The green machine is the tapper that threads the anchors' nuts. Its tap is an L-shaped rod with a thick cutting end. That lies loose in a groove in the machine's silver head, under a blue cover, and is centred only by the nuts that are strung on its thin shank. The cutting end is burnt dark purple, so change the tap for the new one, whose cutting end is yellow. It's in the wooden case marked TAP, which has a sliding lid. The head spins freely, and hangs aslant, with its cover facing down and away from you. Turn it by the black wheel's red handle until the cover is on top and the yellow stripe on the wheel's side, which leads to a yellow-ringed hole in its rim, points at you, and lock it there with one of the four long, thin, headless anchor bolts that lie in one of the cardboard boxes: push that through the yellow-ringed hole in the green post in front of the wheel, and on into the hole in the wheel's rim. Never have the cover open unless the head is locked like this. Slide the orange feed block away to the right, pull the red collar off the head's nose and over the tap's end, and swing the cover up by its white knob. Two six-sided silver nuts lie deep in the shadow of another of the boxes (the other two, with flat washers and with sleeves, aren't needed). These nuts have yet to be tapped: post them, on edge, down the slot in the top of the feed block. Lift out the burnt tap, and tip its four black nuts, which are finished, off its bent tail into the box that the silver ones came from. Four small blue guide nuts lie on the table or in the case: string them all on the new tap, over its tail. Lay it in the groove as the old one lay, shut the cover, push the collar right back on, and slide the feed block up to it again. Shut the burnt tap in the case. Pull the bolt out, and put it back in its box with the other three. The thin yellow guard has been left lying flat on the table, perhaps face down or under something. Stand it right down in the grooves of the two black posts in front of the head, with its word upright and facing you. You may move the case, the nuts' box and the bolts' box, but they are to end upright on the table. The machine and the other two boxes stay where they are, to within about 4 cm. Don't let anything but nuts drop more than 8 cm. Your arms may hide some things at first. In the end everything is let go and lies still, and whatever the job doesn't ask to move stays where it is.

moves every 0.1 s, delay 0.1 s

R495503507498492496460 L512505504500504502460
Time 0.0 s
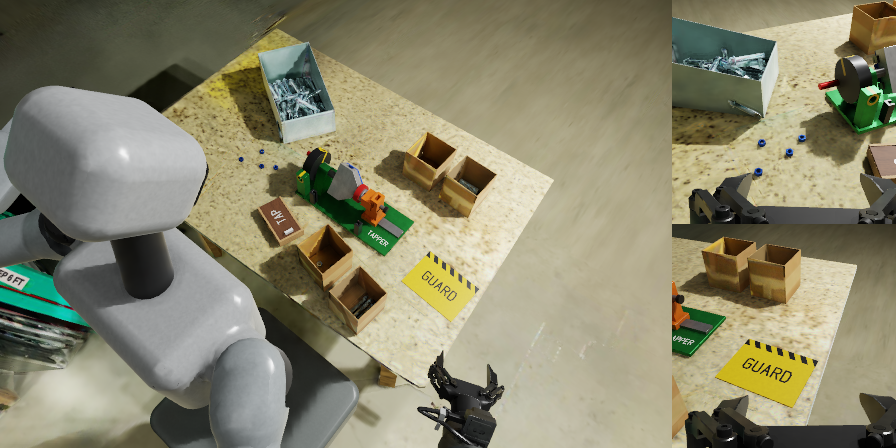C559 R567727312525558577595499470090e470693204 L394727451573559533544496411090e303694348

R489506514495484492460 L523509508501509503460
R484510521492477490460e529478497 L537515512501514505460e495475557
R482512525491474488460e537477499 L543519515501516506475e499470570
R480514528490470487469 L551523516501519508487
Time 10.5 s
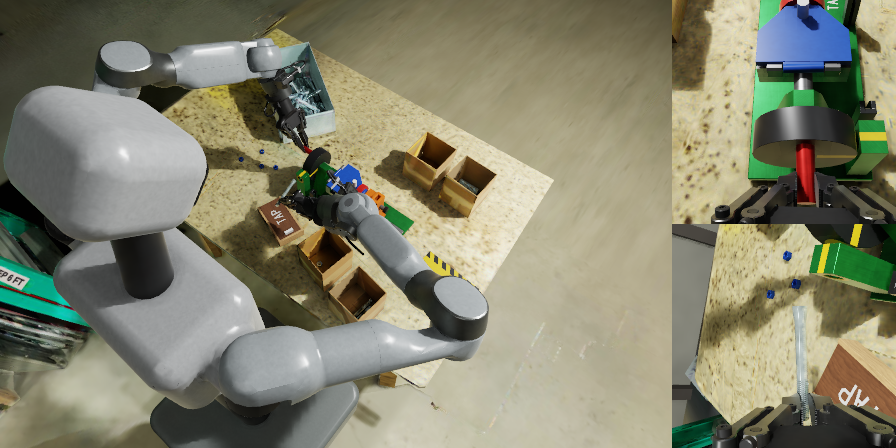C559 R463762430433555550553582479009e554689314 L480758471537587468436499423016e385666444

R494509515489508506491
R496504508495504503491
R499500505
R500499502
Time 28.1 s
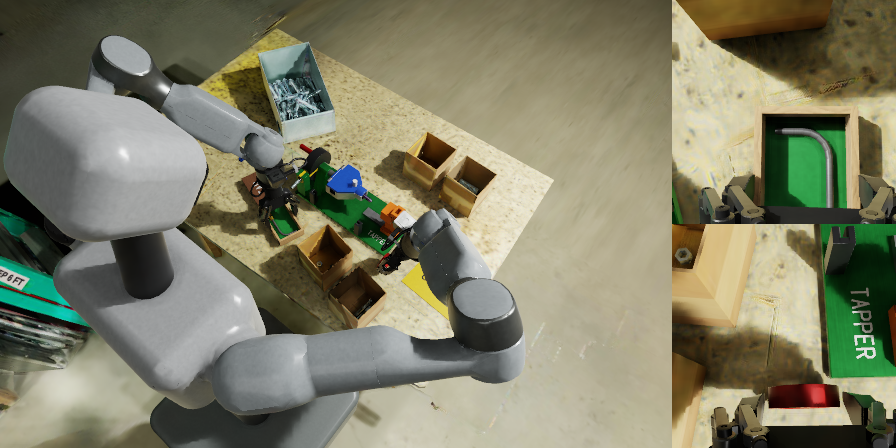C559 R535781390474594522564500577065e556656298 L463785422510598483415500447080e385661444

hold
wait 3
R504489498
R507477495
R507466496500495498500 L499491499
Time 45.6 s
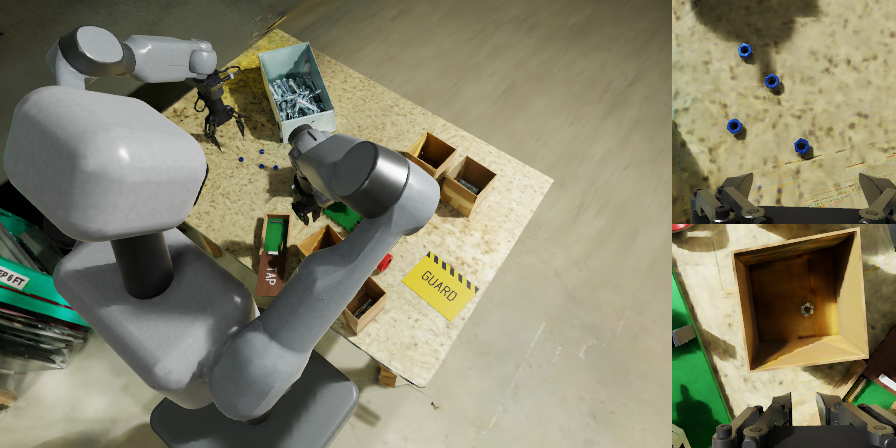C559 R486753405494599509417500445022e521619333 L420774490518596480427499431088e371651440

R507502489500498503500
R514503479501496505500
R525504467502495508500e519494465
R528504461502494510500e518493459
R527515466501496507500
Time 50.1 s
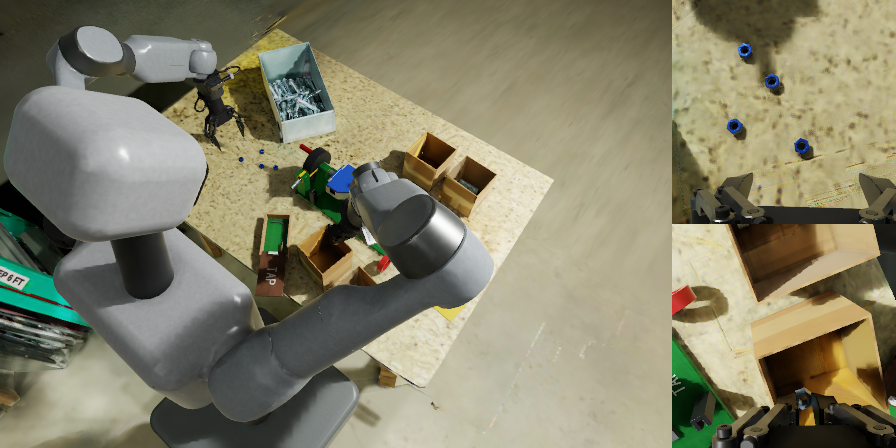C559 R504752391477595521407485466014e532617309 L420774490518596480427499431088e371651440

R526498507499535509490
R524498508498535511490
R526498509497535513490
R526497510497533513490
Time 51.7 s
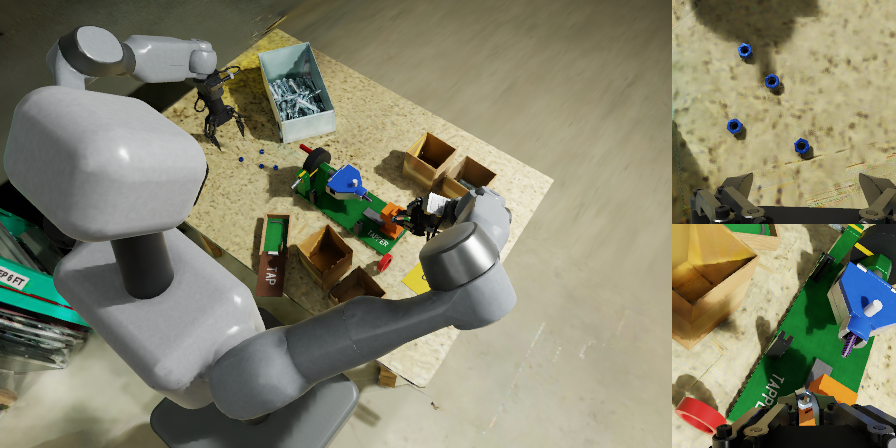C559 R541749406455578544527465590014e545633308 L420774490518596480427499431088e371651440

R527502509491521526490
R524503508492518523490e516542502
R519504505494514518490e512534500
R514503504496510513490
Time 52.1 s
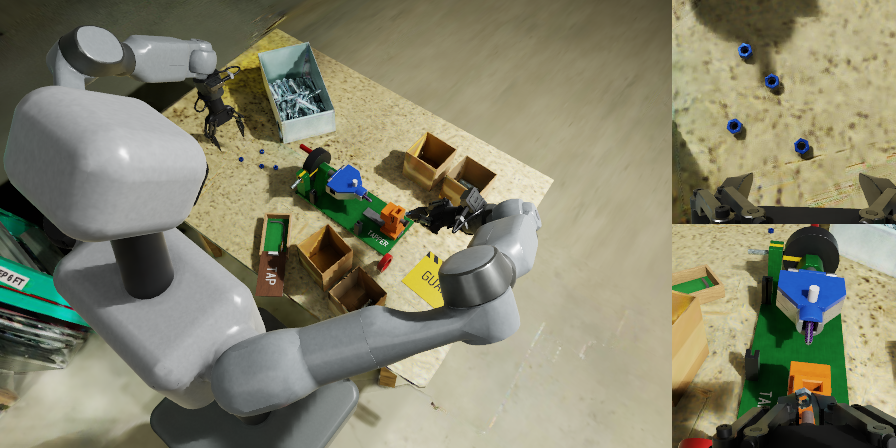C559 R550749410442566549559493580014e552649308 L420774490518596480427499431088e371651440

R508503502497505506490
R503501501
hold
hold
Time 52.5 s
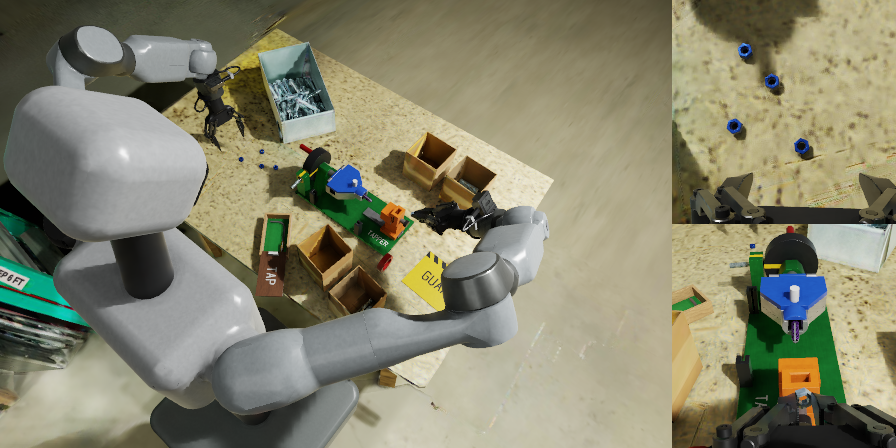C559 R553750411440562550565500576014e554655309 L420774490518596480427499431088e371651440

R496500504505500505490
R492502508510501510490
R489509508513503516490
R487511508516503520490
R489513507514503517490
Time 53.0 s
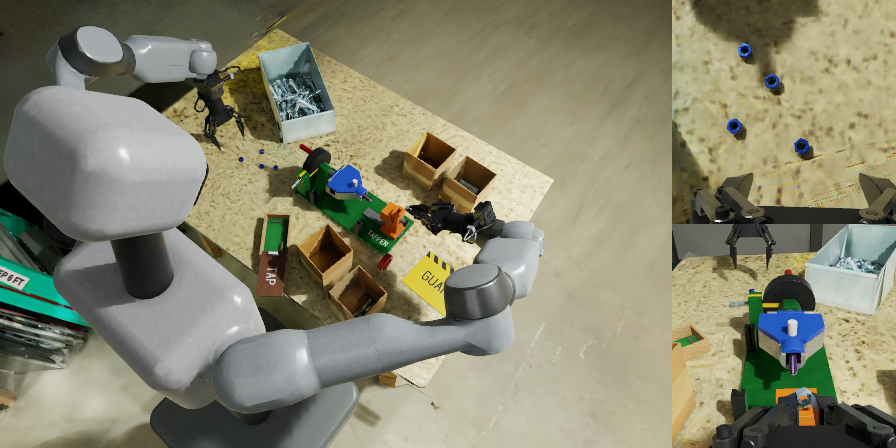C559 R548748415432542560566499575014e555665308 L420774490518596480427499431088e371651440

R491515506510503513490e502551495
R492511506506501508490e501535495
R495510504502501504490
R499509502
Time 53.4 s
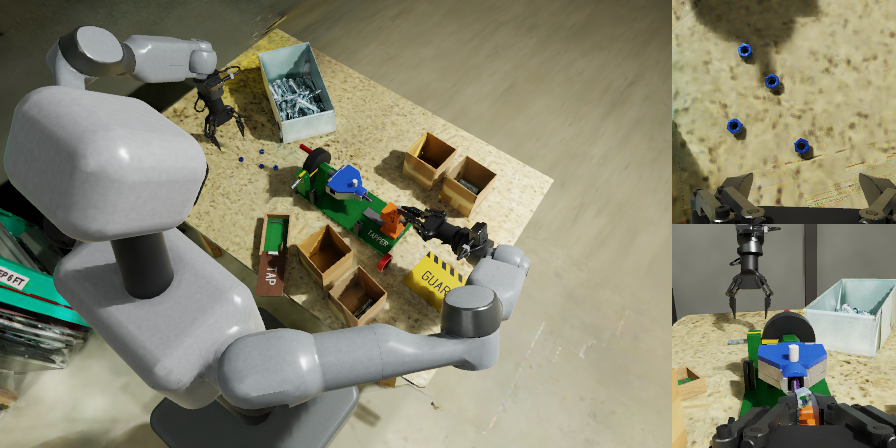C559 R544753417428523565567500574014e556681307 L420774490518596480427499431088e371651440

R499507502
R500504501e500508496
Re500506495
hold
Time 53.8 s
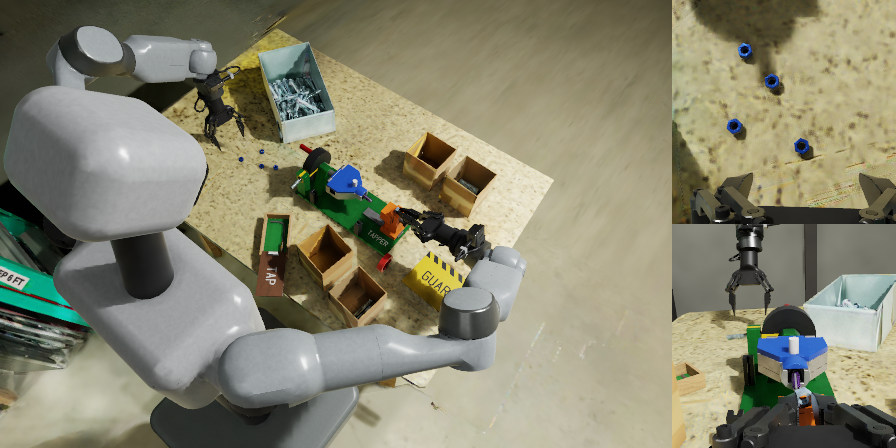C559 R544755418428524565567501574014e556684308 L420774490518596480427499431088e371651440

hold
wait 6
R500500500500500500514
R500500500500500500509
R500500500500500500507
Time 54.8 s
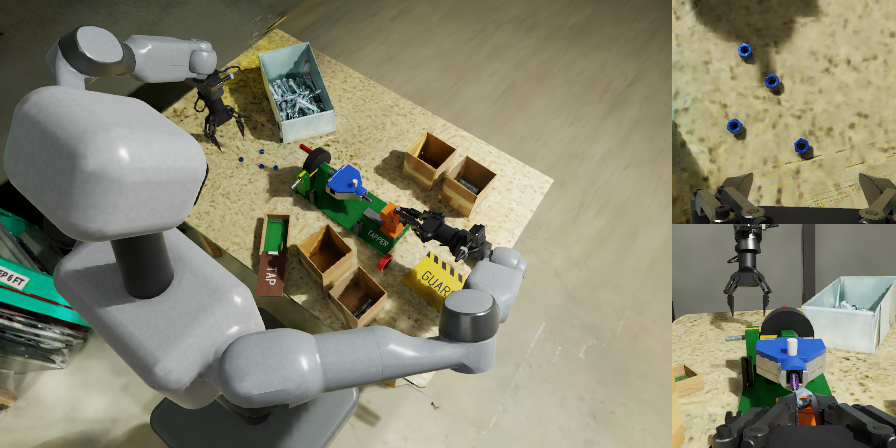C559 R544755418428523566568501574018e556684307 L420774490518596480427499431088e371651440

hold
hold
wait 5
R506492494
R512483488
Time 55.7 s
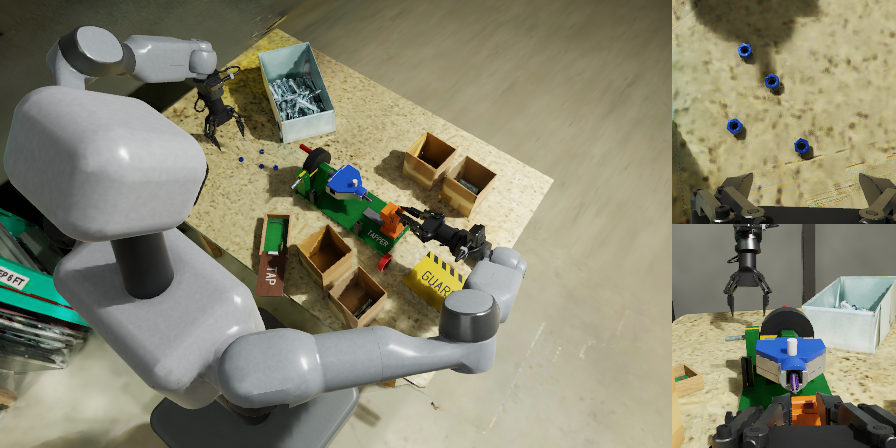C559 R544755417428523566568501574022e556683306 L420774490518596480427499431088e371651440

R496479486494505496500
R476480486487511492500
R448479485481513491500e498439433
R435482488479515489500e492451440
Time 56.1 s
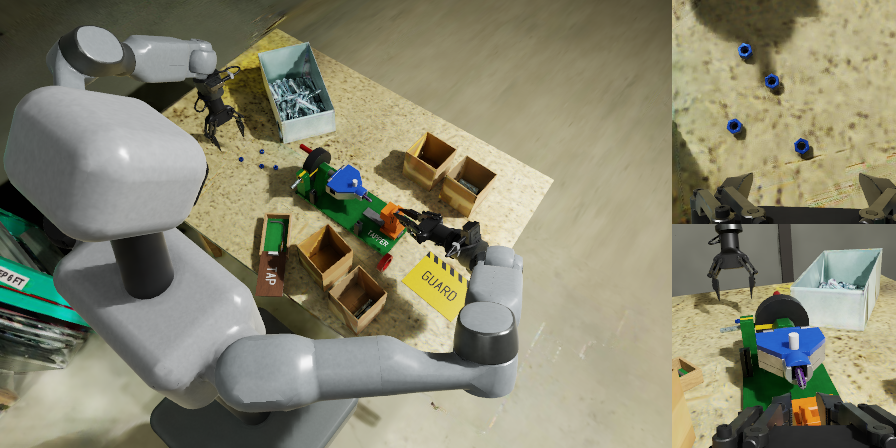C559 R540751413439539569576506564022e558669294 L420774490518596480427499431088e371651440

R425483491478515488500
R424487491476515488500
R427491492475515488500
R429496493474514487500
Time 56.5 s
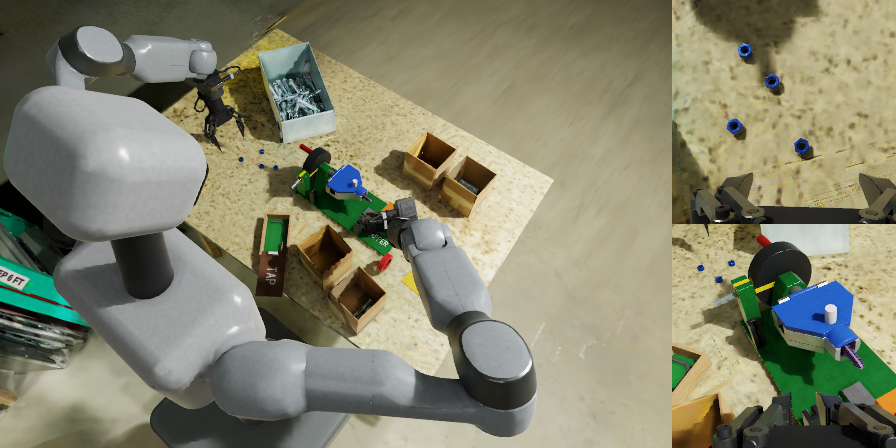C559 R517750410468572561593511536022e554651284 L420774490518596480427499431088e371651440

R432500494472513486500
R434504494471512485500e444433611
R434510494471513485500e422439618
R435516494473512484500e467531610
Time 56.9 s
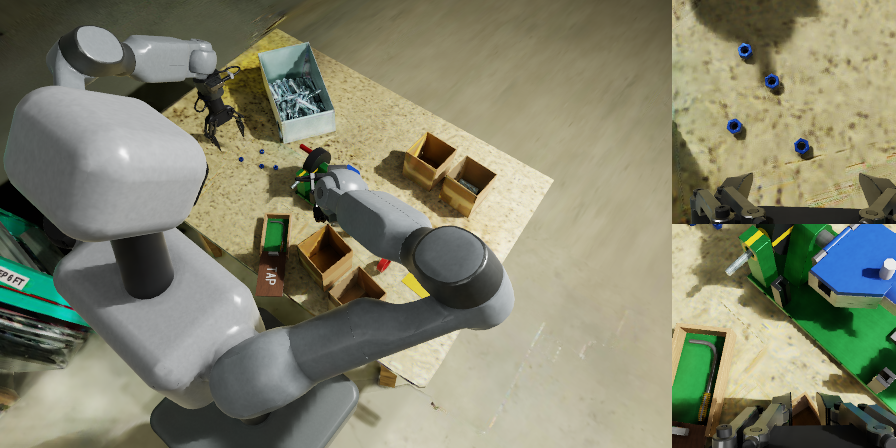C559 R494751407491594534599506509022e545637312 L420774490518596480427499431088e371651440

R453512497482507488500e515609570
R444525493487506496500e525683557
R438536491489508499500e500667556
R437547488492507502500e482619546
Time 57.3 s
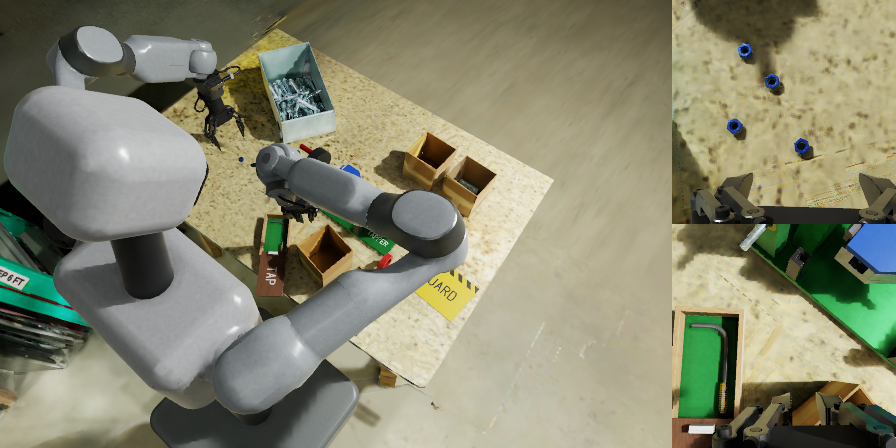C559 R482755407511598518599488500022e540656338 L420774490518596480427499431088e371651440

R437553487496503505500e474565534
R463541492499499503500
R487529496
R496516498e495493506
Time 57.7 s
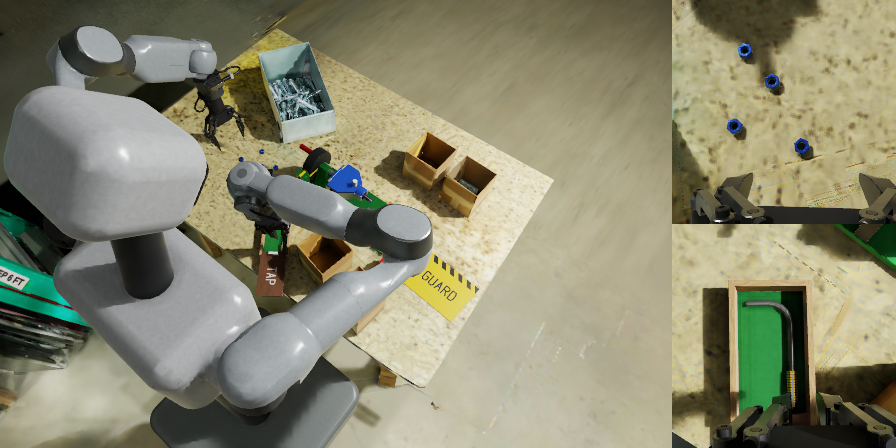C559 R465772404509599514600491496022e535682350 L420774490518596480427499431088e371651440

R498507498e497487505
R502499502
hold
hold
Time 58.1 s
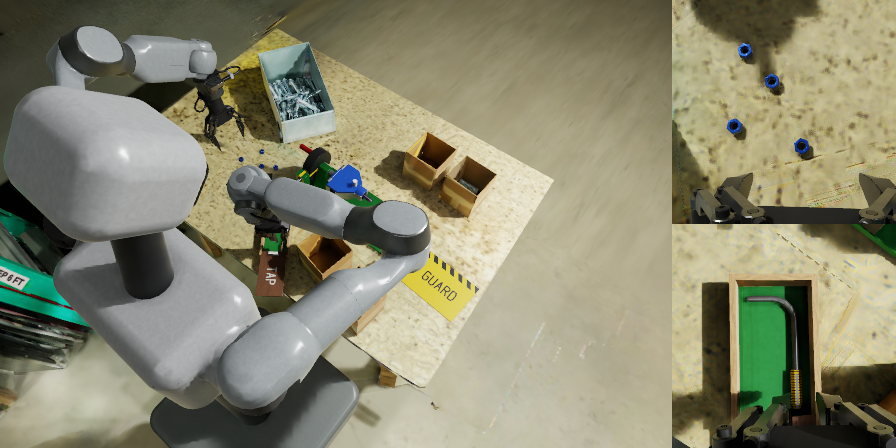C559 R464775404509599513600491496022e534681351 L420774490518596480427499431088e371651440

hold
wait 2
R500500500500500500495 L504502496499494499460
R500500500500500500495 L507504493498488498460
R499506500e497489504 L508511491498489498460
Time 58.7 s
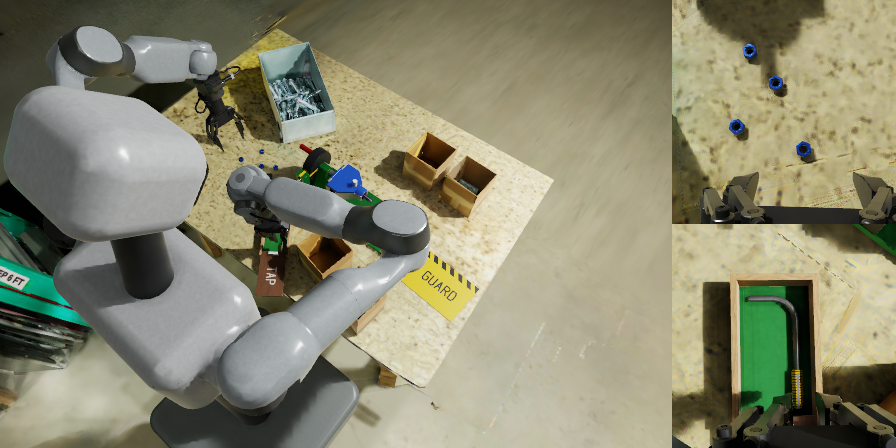C559 R464775404509599513600491496020e534680351 L421774489520596480432499427069e371652440

R499512500500499500500e496490505 L508517492499493498467
R502513500 L506518493499497499478
R501512500 L503516494499499500489
R499510500 L503513497
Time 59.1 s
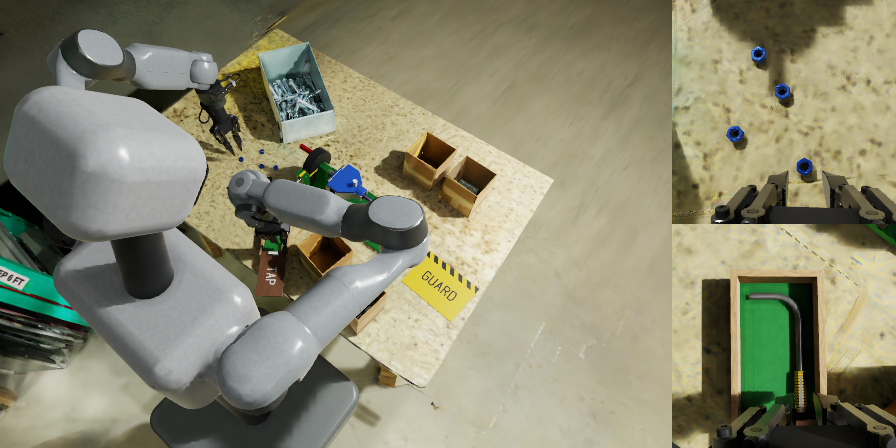C559 R464779404509599513600491497018e533679352 L424780486523595481438499421029e371654440

R499509499 L504511498
R499509500 L503511499
R500509499 L503511499
R500509499 L502506499
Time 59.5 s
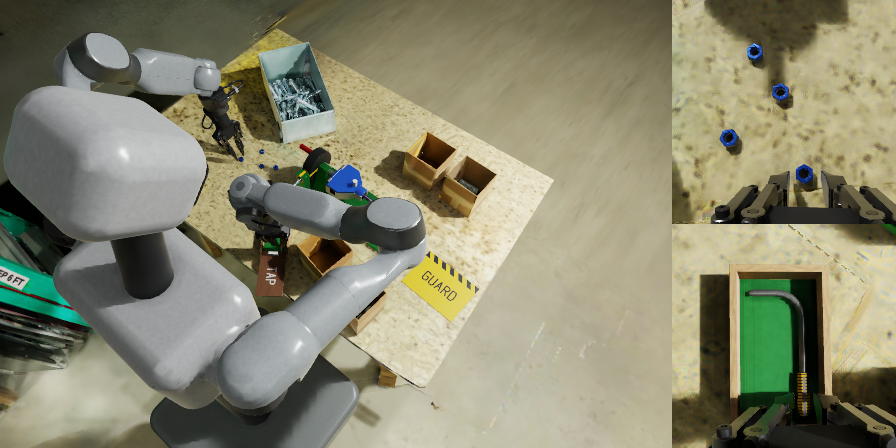C559 R463782404509599513600491497018e532681353 L425785485523595481438499421028e372656441

R500509499 L501502500
R500506500
R499503500
hold
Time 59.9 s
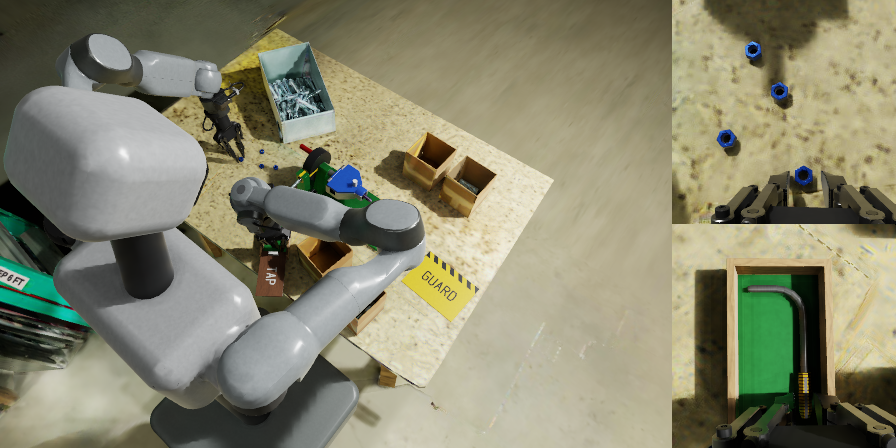C559 R464785404509599513600491497018e532682353 L425786485523595481438499421028e373657441

hold
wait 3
R500500500500499500482
R500500500500499500482
R501500499500500500489
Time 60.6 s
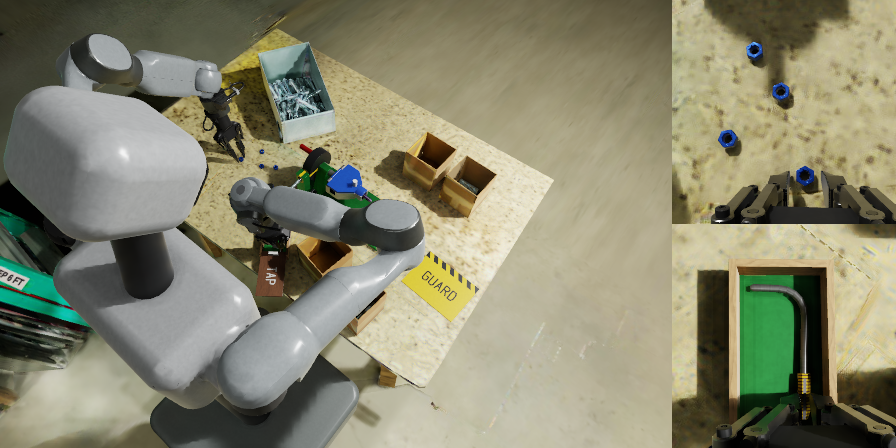C559 R463785404509599513600491498010e532682353 L425786485523595481438499421028e373657442

R501500499500500500490
R501500499500500500490
R500500500500500500490
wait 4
R500489500
R500479501
R499468508506501504490
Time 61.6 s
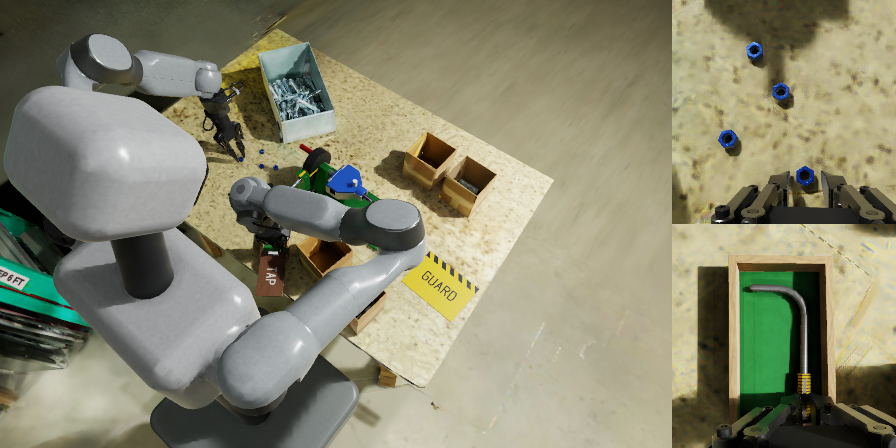C559 R463783403509599513600491498010e533681352 L425786485523595481438499421028e373657442

R499463513511502508490
R499468518517505514490
R498475523522507519490e537511448
R499480522525508523490
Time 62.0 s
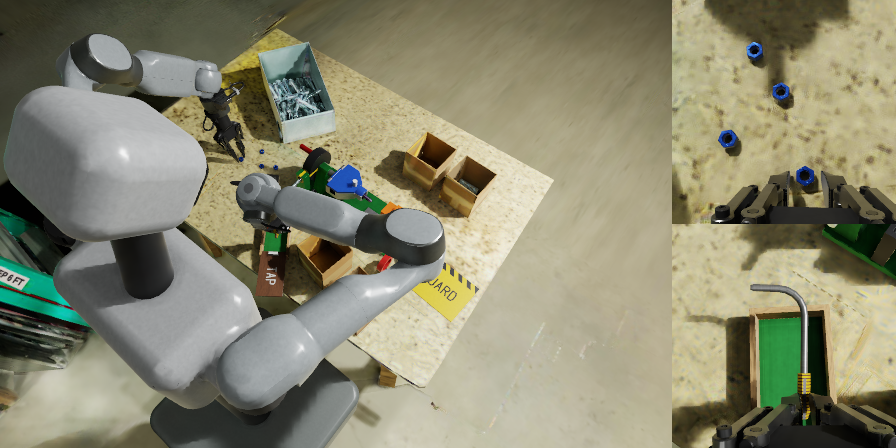C559 R461770411495595532600508494010e541680342 L425786485523595481438499421028e373657442

R500481522527509524490
R501482521527510525490
R500484520526509526490
R501488517524509524490
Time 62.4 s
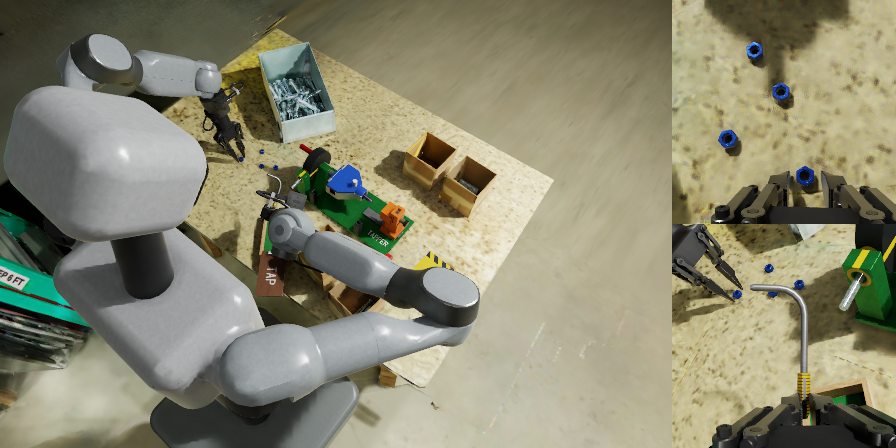C559 R458759423470567568589545495010e552692318 L425786485523595481438499421028e373657442

R502492516522508522490
R500497511516506516490
R502501508511505511490
R499500504505502506490
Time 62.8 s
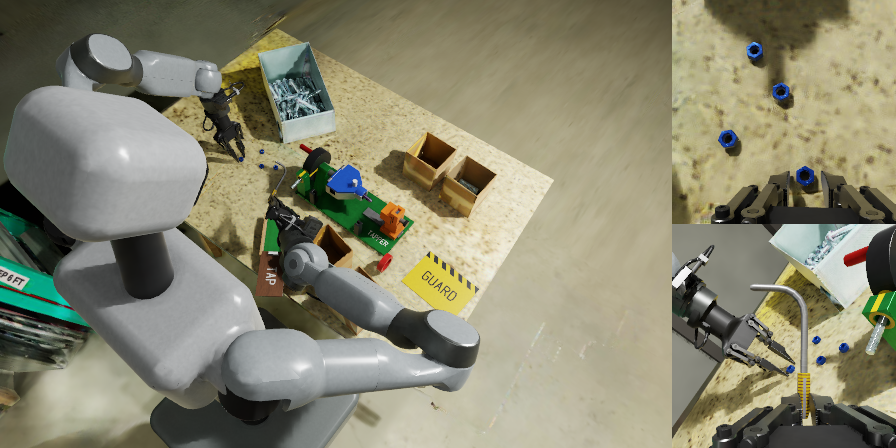C559 R458753429463534587573568504010e552705304 L425786485523595481438499421028e373657442

R501503501
hold
R502498502
R501499502
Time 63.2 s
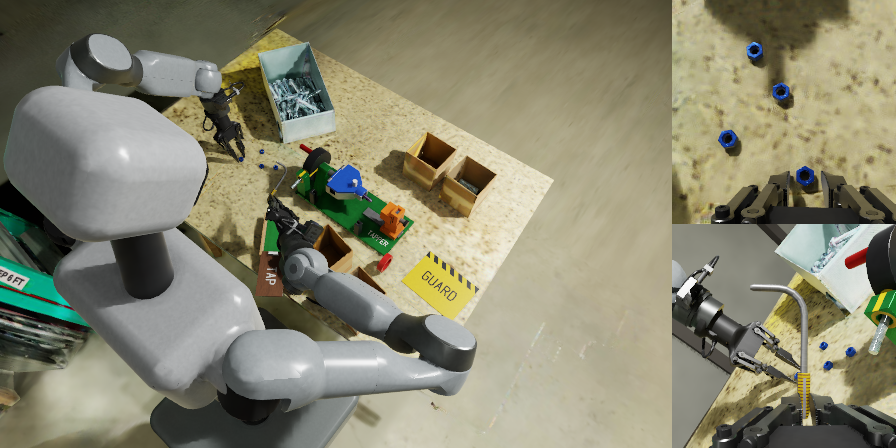C559 R458754430463531588571570505010e551708303 L425786485523595481438499421028e373657442

R501499501
hold
hold
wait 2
L500500500500500500473
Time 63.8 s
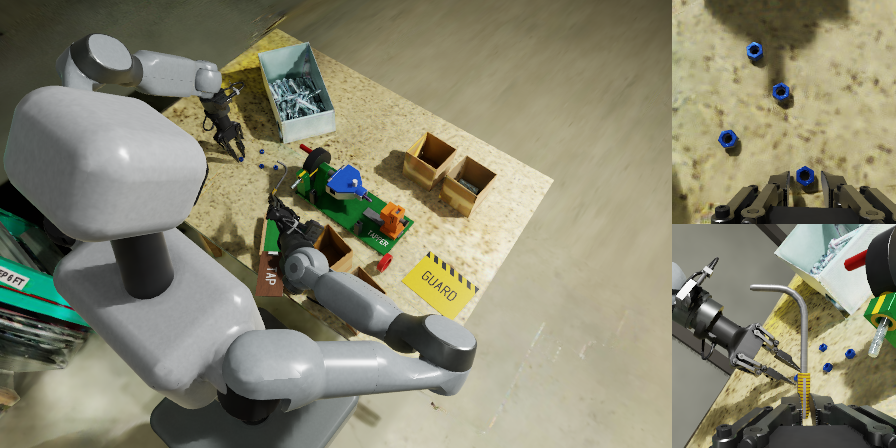C559 R458754430463531588571570505010e551708303 L425786485523595481438499421028e373657442

L500500500500500500473
L500500500500500500483
L500500500500500500487
L500500500500500500487
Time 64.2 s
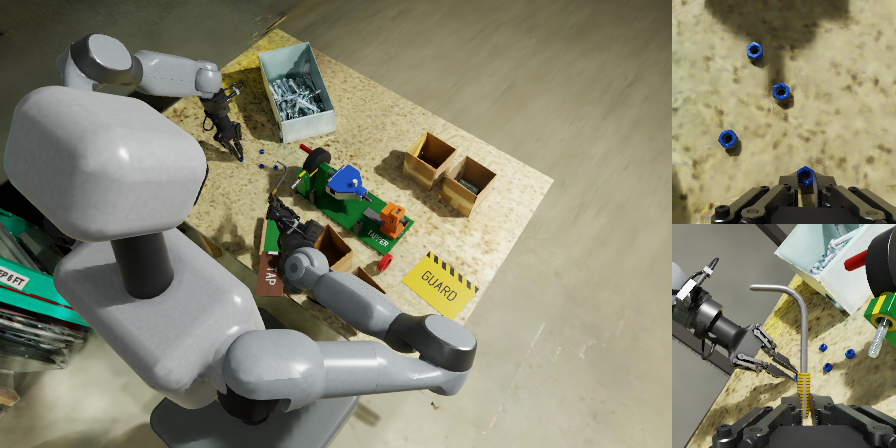C559 R458754430463531588571570505010e551708303 L425786485523595481438499421014e373656441

L500500500500500500487
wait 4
L498491502
L496481504
L501470498500500496490
L506466490500501493490
L518461475499504489490
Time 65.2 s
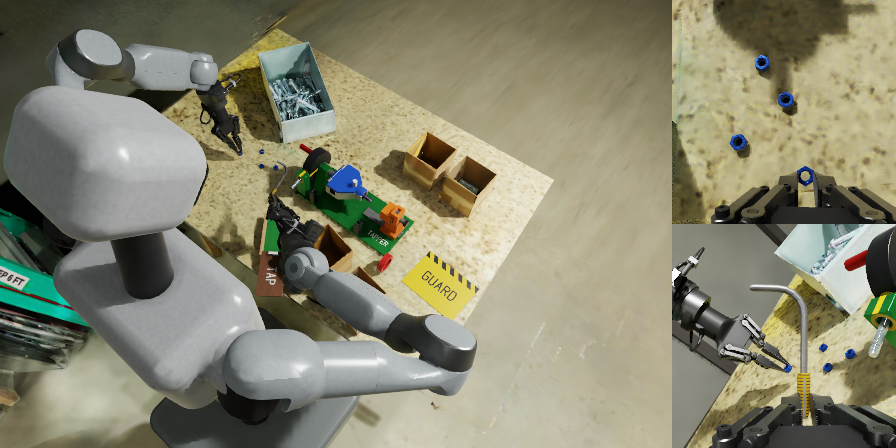C559 R458754430463531588571570505010e552708303 L426777485527595481438502421014e368653439

L530458465499506487490
L534457461500506486490
L532456460501506486490e460497482
L529455459502506485490e453505479
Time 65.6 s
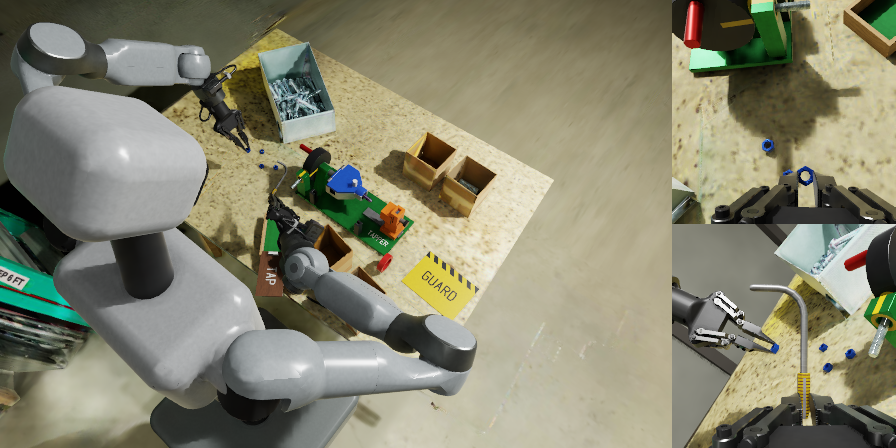C559 R458754430463531588571570505010e552708303 L437761473542589479434513426014e355648433

L530454457503505484490
L529453456504504481490
L527454454505504480490
L523460457505502480490
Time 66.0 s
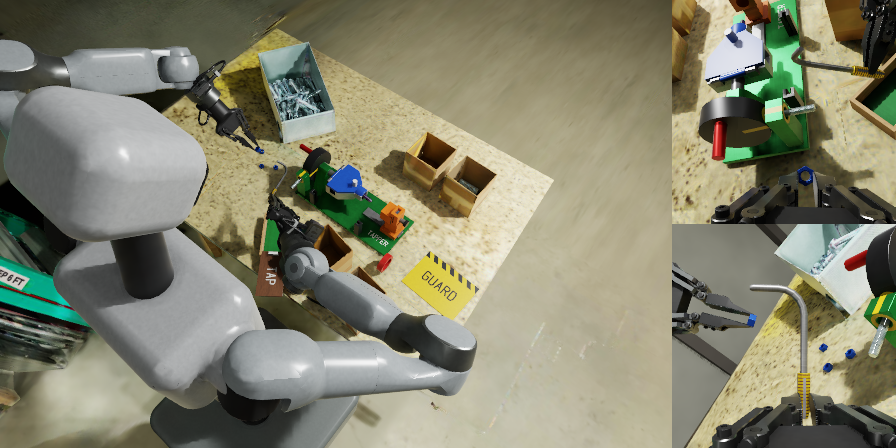C559 R458754430463531588571570505010e552708303 L448742458560577481436533431014e336654423

L522462460506502481490e457572471
L519480472504502487490
L520492482502502491490
L510500493501501497490
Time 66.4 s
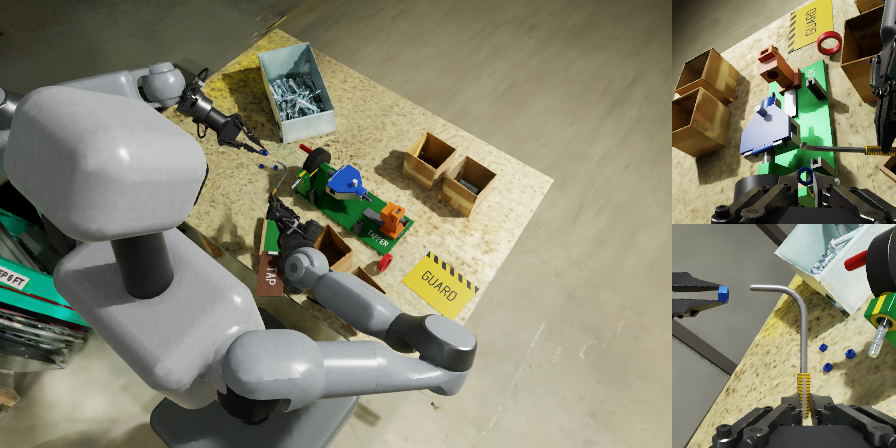C559 R458754430463531588571570505010e552707303 L456731446576563485444552435014e322672415

L501503495
L499501498
hold
hold
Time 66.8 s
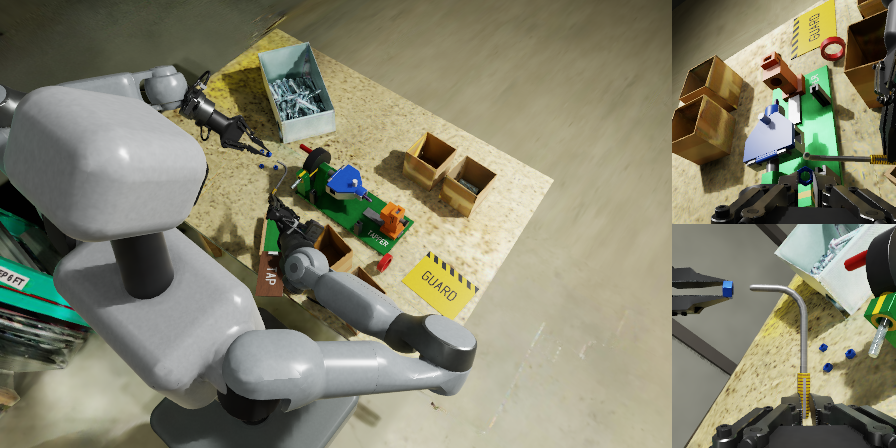C559 R458754430463531588571570505010e552707303 L458731445577562485444553436014e323670415

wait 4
L504501496
L508501493
L509502490
L509502491
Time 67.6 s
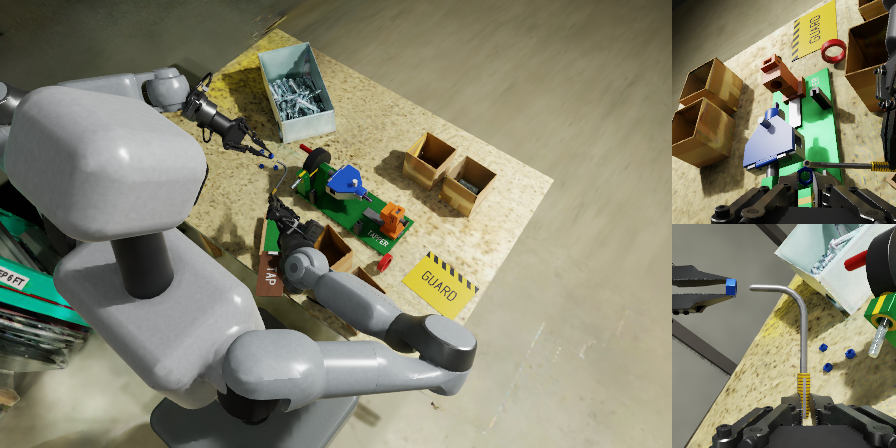C559 R458754430463531588571570505010e552707303 L460731443577562485445553436014e324668416

L508503495
L506505498
L506507500
L507507501
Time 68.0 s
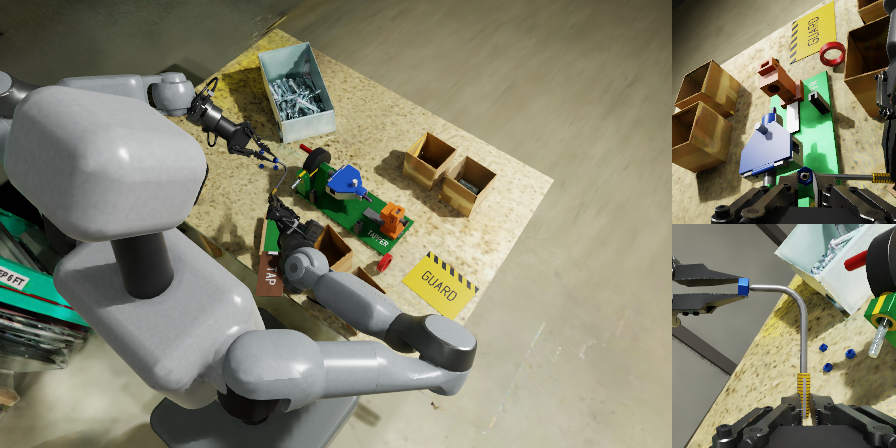C559 R458754430463531588571570505010e552707303 L462733441577562484444553436014e327663418

L506507501
L506507501
L504504501
L502502501
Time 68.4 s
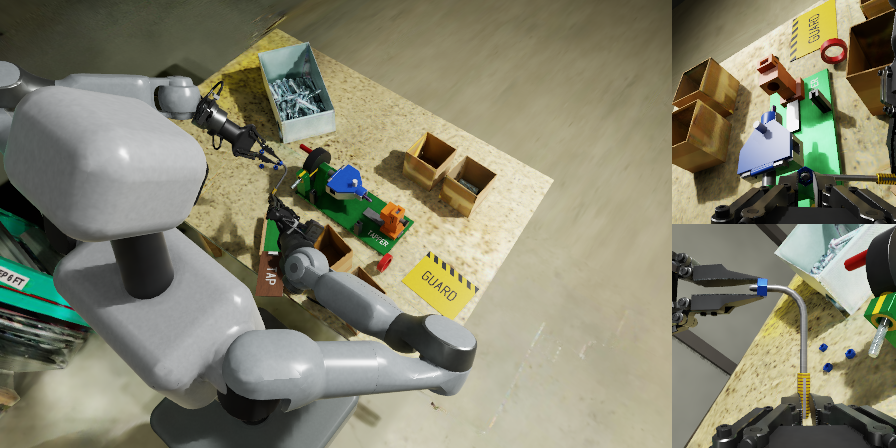C559 R458754430463531588571570505010e552707303 L465736441577562485444553436014e330659421

hold
hold
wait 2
L500499500500500500514
L500499500500500500513
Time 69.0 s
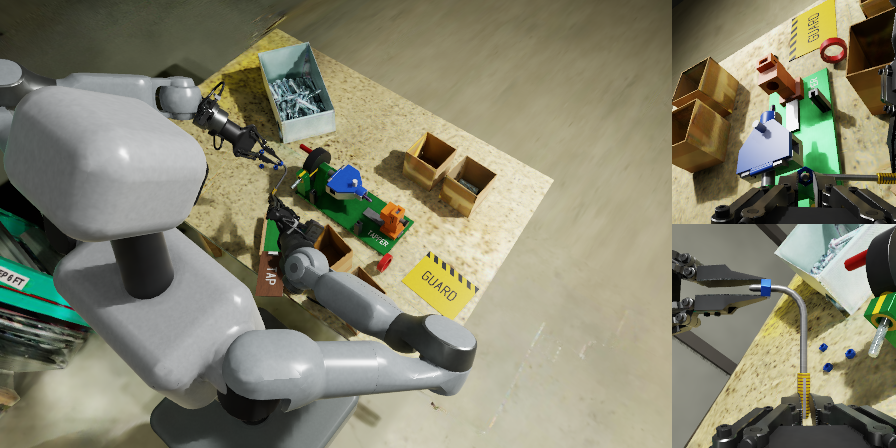C559 R458754430463531588571570505010e552707303 L465736441576562484444552436014e331659421

L500499500500500500511
hold
hold
hold
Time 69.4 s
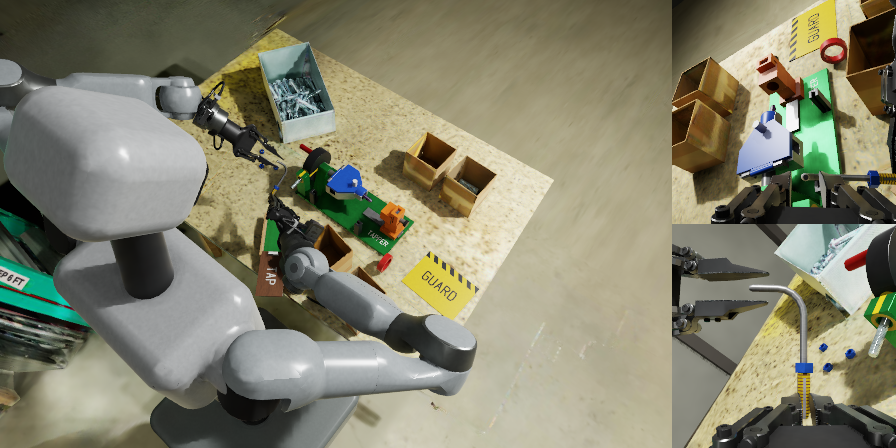C559 R458754430463531588571570505010e552707303 L465736441577562484444552436025e331659421

hold
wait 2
L493493500
L486485499
L482498517499501506500
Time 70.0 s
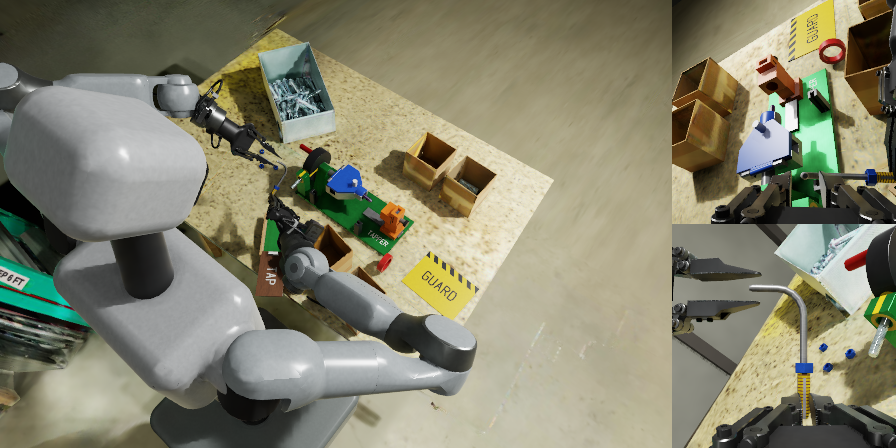C559 R458754430463531588571570505010e552707303 L463734441576563484444552436025e330659421

L481515534499502512500
L479532554500502518500
L479541558500502519500
L479545561501502519500e559482531
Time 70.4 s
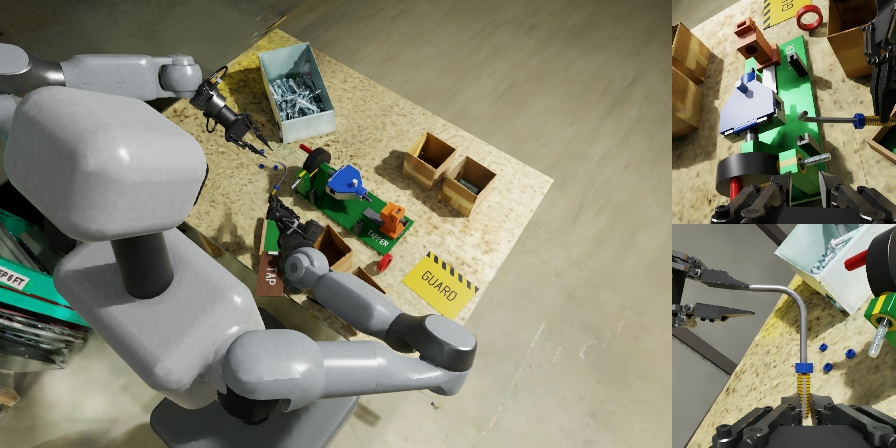C559 R458754430463531588571570505010e552707303 L456741454563575480433540437025e339651425

L478546560501502519500
L479545559501503519500
L479545559501504519500
L479544557500504518500
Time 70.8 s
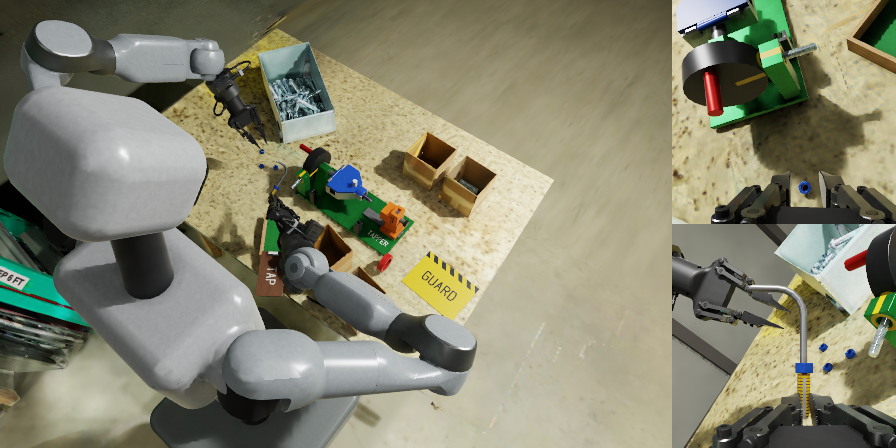C559 R458754430463531588571570505010e552707303 L447758476540589477421520442025e364648436

L478543556500504518500e563543520
L485537542500503514500e547544514
L493533527500501509500
L499526510500500504500
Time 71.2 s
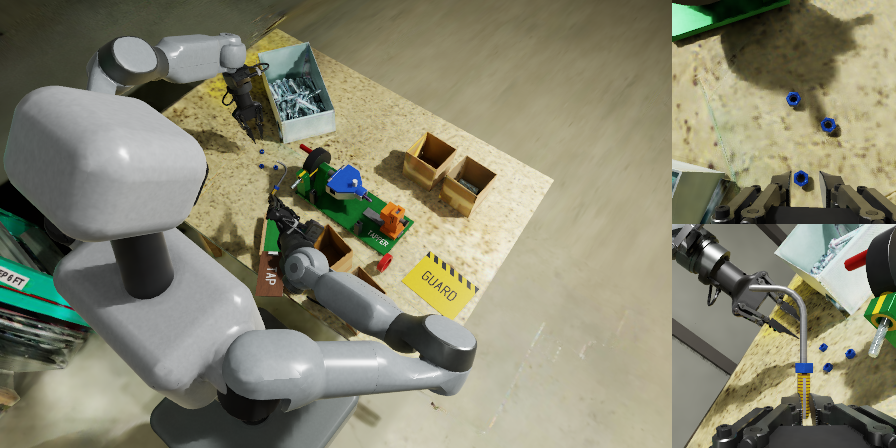C559 R458754430463531588571570505010e552707303 L440774493518595474415501447025e386661444

L502522501
L502516497
L502514496
L502513496
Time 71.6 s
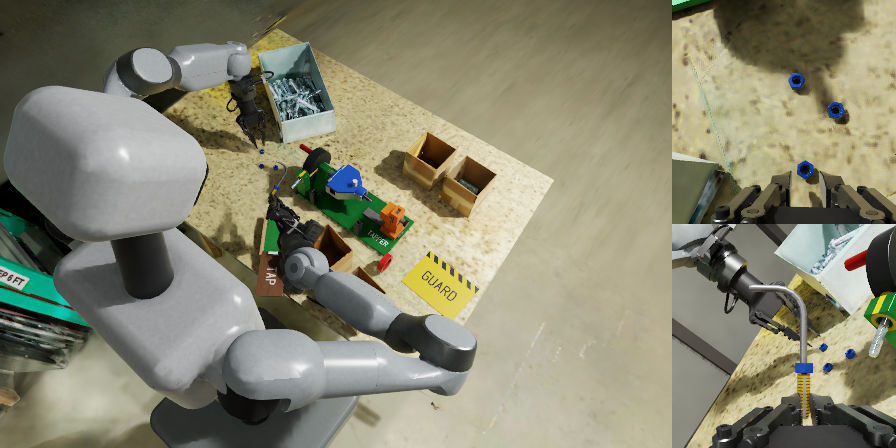C559 R458754430463531588571570505010e552707303 L441782494516595474416500446025e391668445

L502514495e497511501
L501509497e496509501
L501504497
hold
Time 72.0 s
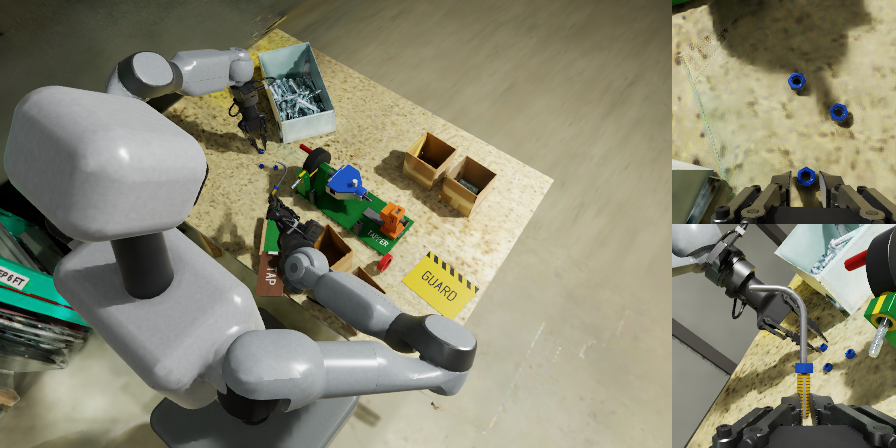C559 R458754430463531588571570505010e552707303 L441786493516595474416500446025e391670445

hold
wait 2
L500501500500500500475
L500501500500500500475
L500500500500500500484
